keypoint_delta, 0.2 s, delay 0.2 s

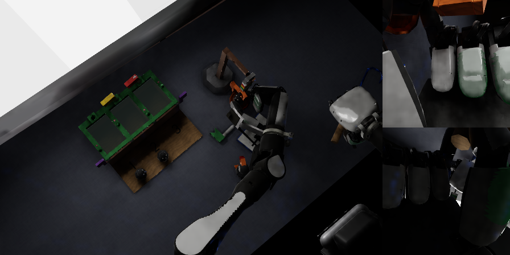R 385 1128 265, -22 97 -12, 38 -3 -93, 19, tips 29 95 69, 32 49 73, 19 75 5, 35 73 -7, 50 72 -24. L 131 1174 349, -50 77 40, 63 0 78, 27, tips 39 -104 66, 38 -52 69, 19 -76 8, 34 -74 -5, 46 -74 -24. Camera 1218, 0 97 22, 100 0 0

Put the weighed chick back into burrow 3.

R500500500507500482493501518t501501500i500500500 L500492499481500480515500522
